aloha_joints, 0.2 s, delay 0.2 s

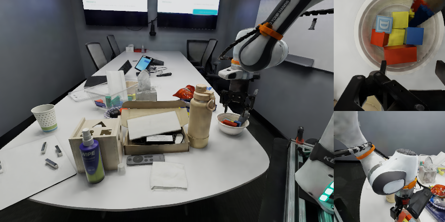R joints 0 -8 -30 -162 -12 154 -110, 319 -175 110, -4 -2 -100, -100 0 4, 74. Camera 180 551 447, 52 -73 -44, -81 -59 2
[-0.003, -0.135, -0.523, -2.820, -0.216, 2.681, -1.913, 0.84]

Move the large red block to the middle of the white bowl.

[0.038, -0.082, -0.556, -2.827, -0.088, 2.767, -2.062, 0.85]
